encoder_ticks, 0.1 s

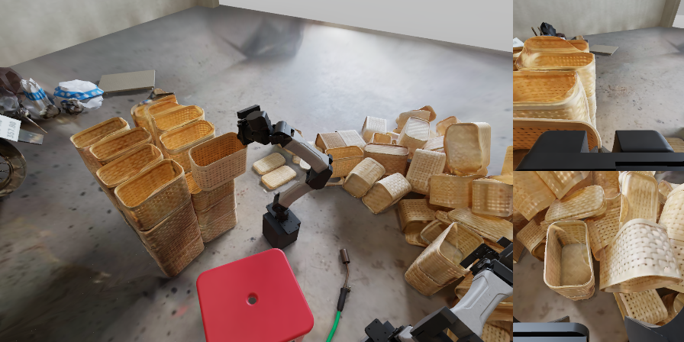R joints 1 72 71 -42 0 -1, 331 -327 417, 73 1 -69, 2 -100 1, 74. L joints 135 58 94 -58 35 15, -99 554 606, -13 94 -30, 99 13 -4, 3. Camera -490 -203 1273, 37 59 -72, 85 -53 0
2056,2866,2853,1567,2050,2038,74,3590,2705,3120,1386,2452,2222,3

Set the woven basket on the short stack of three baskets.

2056,2866,2853,1567,2050,2038,74,3637,2723,3128,1398,2548,2272,0
